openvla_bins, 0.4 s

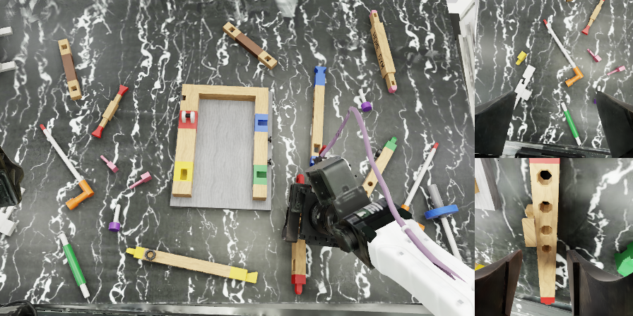R 118 138 782, -25 6 97, 96 15 24, 50. L -359 22 588, -7 -49 87, 99 -13 0, 90. Camera 803, 2 -34 -94

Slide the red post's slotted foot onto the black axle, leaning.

128 128 128 128 129 129 29 128 128 128 128 128 128 255
